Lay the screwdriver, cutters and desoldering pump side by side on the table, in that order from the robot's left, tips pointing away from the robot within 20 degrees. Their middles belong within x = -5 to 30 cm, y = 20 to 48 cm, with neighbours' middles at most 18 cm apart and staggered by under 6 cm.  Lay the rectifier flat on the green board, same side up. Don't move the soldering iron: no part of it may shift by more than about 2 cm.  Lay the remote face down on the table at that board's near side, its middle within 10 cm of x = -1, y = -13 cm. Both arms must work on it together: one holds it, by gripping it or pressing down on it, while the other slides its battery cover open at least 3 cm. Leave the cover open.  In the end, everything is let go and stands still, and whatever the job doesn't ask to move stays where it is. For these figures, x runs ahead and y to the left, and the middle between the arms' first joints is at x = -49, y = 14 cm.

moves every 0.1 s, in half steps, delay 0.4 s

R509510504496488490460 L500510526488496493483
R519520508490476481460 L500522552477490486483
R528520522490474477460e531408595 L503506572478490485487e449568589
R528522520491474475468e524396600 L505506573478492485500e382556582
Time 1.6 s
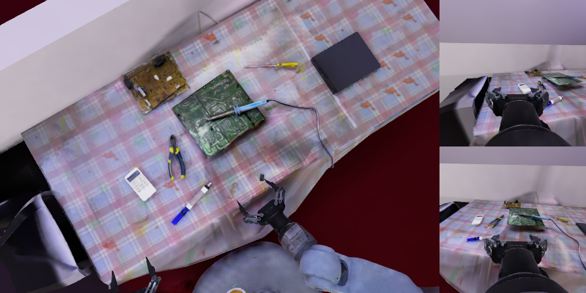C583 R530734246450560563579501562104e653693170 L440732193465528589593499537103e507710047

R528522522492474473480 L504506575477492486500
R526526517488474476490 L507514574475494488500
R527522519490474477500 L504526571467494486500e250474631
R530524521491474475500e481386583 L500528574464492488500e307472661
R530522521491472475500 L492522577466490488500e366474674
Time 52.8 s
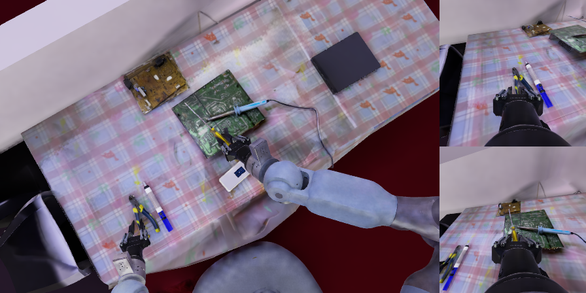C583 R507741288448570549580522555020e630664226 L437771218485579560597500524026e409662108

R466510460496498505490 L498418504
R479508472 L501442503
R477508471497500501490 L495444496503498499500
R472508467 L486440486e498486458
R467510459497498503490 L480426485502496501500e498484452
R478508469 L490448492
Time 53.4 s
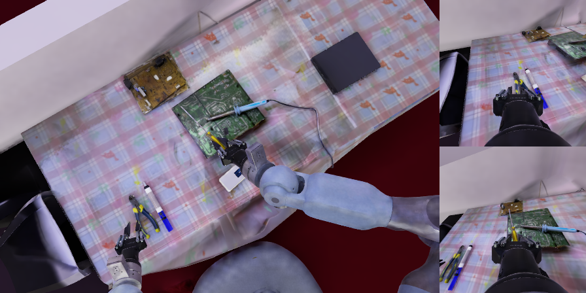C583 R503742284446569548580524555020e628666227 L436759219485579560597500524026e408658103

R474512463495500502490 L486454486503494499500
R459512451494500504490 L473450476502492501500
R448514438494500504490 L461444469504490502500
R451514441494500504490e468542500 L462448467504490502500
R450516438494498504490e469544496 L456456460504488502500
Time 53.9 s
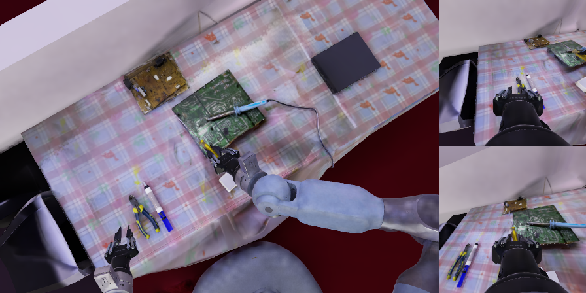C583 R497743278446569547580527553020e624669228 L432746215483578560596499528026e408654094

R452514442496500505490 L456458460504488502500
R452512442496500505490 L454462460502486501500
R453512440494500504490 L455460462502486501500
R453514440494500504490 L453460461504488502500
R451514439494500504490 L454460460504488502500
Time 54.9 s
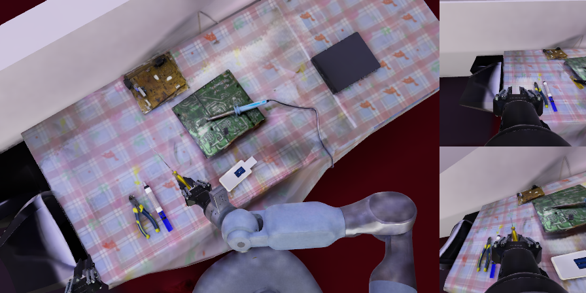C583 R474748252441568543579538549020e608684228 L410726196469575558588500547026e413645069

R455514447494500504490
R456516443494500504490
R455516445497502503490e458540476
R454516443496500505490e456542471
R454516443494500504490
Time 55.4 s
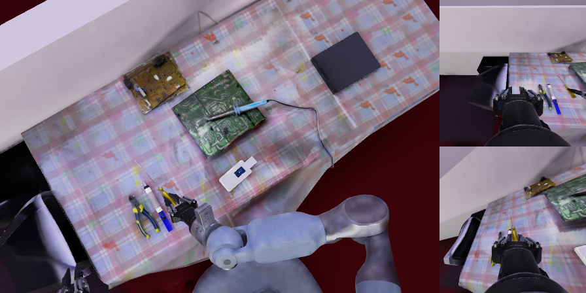C583 R461751237437567540577544547020e597693225 L405722192466574558586499552026e415644063

R457514448494502504490
R452512444494500504490
R456516443494500504490
R455514445
R456516443497500503490
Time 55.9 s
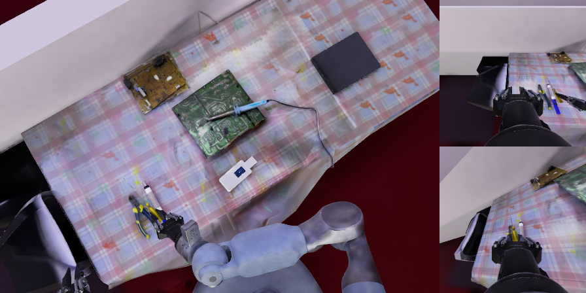C583 R450753224435566538575549544020e586701219 L405722192466574558586499551026e415644063

R454514443496500505490e458530461
R459522447494502504490e463530459
R463524453494502504490
R477516471
R488524482
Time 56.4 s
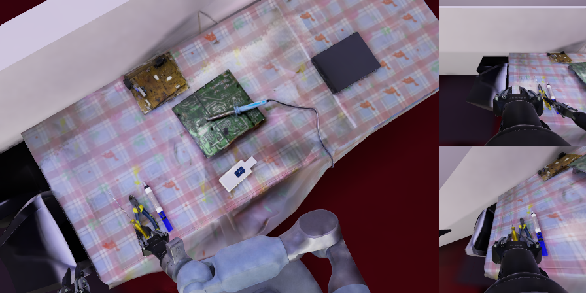C583 R438756211433564536573554542020e575707214 L405722192466574558586499551026e415644063

R491530485
R493534484
R496522490
R498516495
R498516495
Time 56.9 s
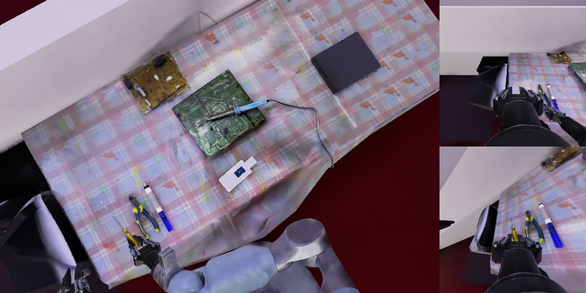C583 R432761205432564535573556539020e569711208 L405722192466574558586499551026e415644063

R500518494
R499516493
R499516493
R499518493
R499512493e498496506
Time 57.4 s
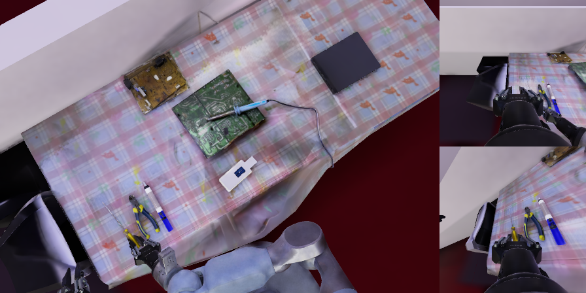C583 R432766204432564535573556539020e569712206 L405722192466574558586499551026e415644063

R499504493e497494507
R500504494
R500504494
R500504494
R500504494
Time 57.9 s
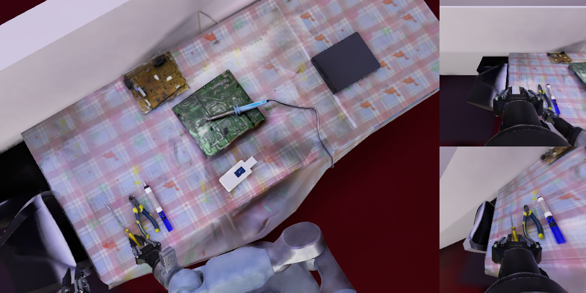C583 R432768204432564536573556539020e568712206 L405722192466574558586499551026e415644063

R500504494
R502504496
R502504496
R502502496
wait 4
R501502498498500499514
R500502500498500499511
R502502501498500499509
R502500505
R502502505
R502502505
R520484498
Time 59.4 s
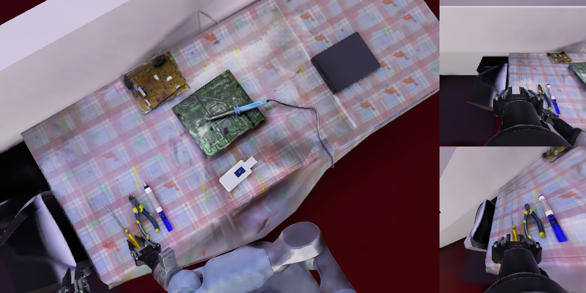C583 R431768202432564534573556539029e569712206 L405722192466574558586499551026e415644063

R538468487
R540442482
R531424482500498506500
R526402500501498507500
R523386514502500505500
R520392519501498507500
R524408521501498507500e530484521
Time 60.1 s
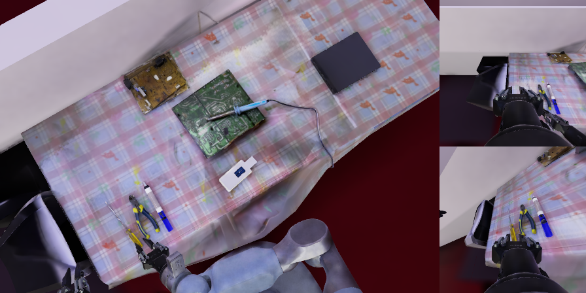C583 R440764201433566535574555538029e574711209 L405722192466574558586499551026e415644063

R533432526e539486516
R531438524
R519460516
R500474506
R492486499
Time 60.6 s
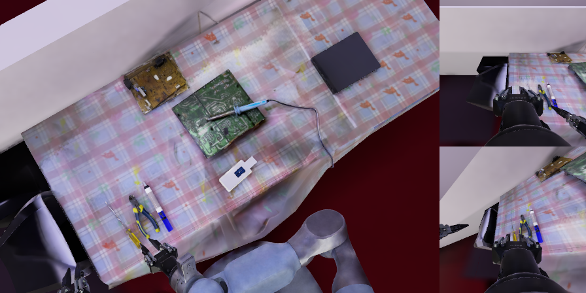C583 R449744205433565535574555539029e581706215 L405722192466574558586499551026e415644063

R494488500
R494488500
R494488500
R493488501
R496492500
R497496501
hold
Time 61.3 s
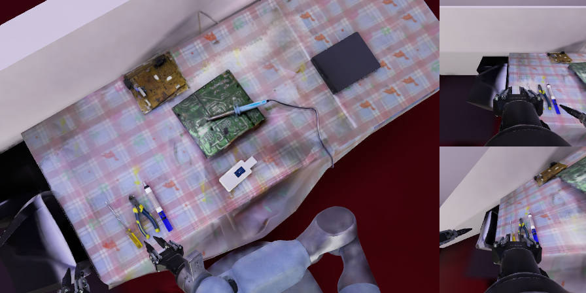C583 R453739207432565535573556539029e586704217 L405722192466574558586499551026e415644063

hold
hold
hold
hold
hold
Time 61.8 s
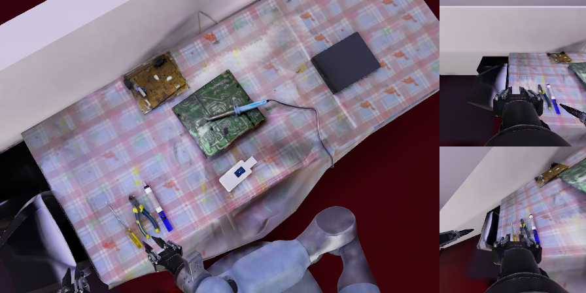C583 R452738207431564535573556539029e586704217 L405722192466574558586499551026e415644063

hold
hold
hold
hold
hold
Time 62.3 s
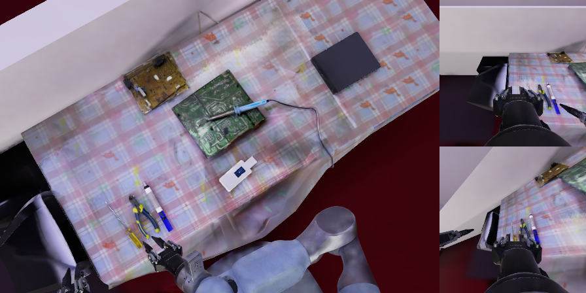C583 R452738207431564535573556539029e586704217 L405722192466574558586499551026e415644063

hold
hold
hold
hold
hold
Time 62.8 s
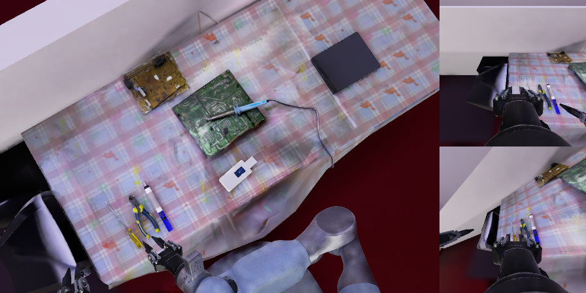C583 R452738207431564535573556539029e586704217 L405722192466574558586499551026e415644063

done
